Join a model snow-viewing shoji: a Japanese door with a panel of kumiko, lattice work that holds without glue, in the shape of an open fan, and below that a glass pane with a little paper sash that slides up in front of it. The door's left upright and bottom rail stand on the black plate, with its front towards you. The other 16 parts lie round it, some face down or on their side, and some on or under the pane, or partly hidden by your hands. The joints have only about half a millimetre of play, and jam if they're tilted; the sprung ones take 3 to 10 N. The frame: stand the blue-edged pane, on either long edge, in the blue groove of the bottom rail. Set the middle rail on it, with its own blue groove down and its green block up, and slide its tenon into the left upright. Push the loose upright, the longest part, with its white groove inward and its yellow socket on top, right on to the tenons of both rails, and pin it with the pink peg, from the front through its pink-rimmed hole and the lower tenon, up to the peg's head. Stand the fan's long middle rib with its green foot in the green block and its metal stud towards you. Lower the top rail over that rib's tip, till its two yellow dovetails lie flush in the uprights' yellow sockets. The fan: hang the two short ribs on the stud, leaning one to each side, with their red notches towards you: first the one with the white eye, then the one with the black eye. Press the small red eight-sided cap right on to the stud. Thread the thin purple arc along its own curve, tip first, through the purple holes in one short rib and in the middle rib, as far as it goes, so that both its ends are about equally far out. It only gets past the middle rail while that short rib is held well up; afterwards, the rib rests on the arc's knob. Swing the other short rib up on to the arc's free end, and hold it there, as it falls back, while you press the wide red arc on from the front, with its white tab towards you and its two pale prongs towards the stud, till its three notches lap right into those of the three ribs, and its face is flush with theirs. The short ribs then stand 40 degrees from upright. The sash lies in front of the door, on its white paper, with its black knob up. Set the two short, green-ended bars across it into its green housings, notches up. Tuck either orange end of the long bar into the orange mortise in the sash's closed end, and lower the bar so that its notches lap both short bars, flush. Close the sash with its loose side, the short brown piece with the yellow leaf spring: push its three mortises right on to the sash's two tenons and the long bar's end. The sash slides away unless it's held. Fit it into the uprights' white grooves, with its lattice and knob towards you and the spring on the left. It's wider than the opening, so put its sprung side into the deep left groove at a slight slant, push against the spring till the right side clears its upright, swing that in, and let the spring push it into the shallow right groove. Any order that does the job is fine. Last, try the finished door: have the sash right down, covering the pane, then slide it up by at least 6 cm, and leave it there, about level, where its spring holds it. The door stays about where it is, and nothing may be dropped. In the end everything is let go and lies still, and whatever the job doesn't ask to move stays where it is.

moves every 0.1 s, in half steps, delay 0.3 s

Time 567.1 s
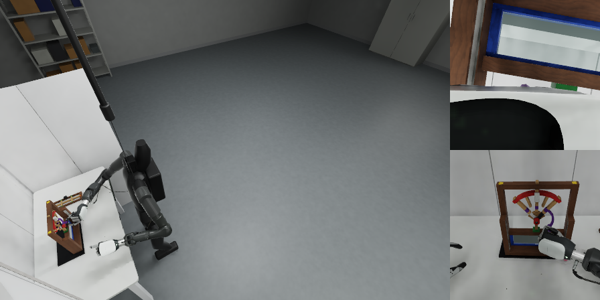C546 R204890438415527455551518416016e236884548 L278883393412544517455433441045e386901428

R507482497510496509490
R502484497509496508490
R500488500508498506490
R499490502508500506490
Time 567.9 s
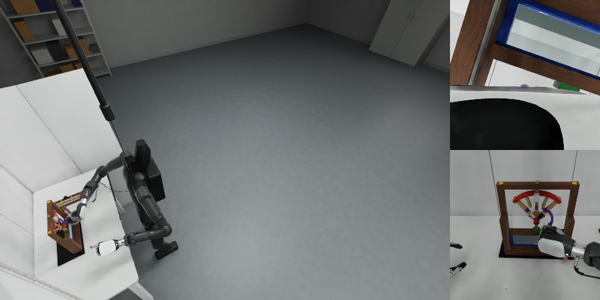C546 R204887439413526458549532419016e231876548 L278883393412544517455433441045e386901428

R501494498
R501494498
R501494498
R501496498
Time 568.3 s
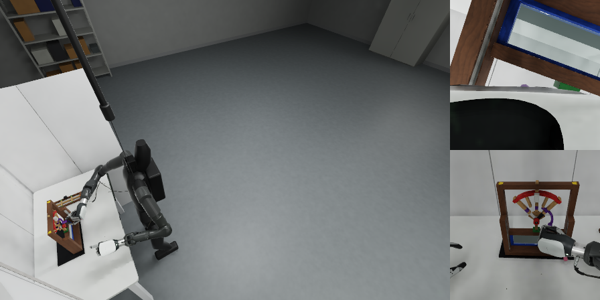C546 R204887439413525457549533420016e229873548 L278883393412544517455433441045e386901428

R501496498
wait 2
R501496498503498502490
R498494499506498502490
R498496499509498504490
R499498502509498504490
R500498500511498502490e479460498
R500498500511498502490e478454497
R497496501512498508490
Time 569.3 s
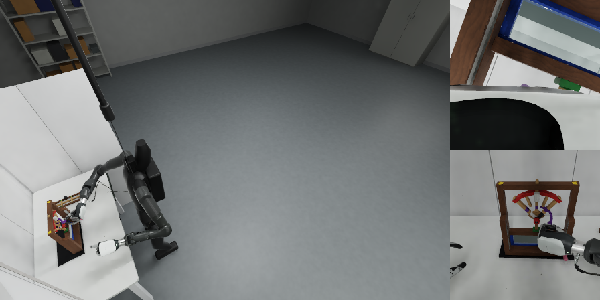C546 R204885438413525457550537422016e228870548 L278883393412544517455433441045e386901428

R498498503512498508490
R498498503513500506490
R498498503511500505490
R498498503511500505490e483456493
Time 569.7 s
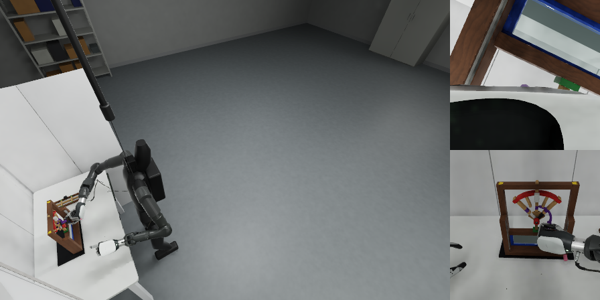C546 R204884438413526457550543425016e225864547 L278883393412544517455433441045e386901428

R499496502510500507490e481450492
R496494502510500509490
R499496502512500508490
R499496502510500507490
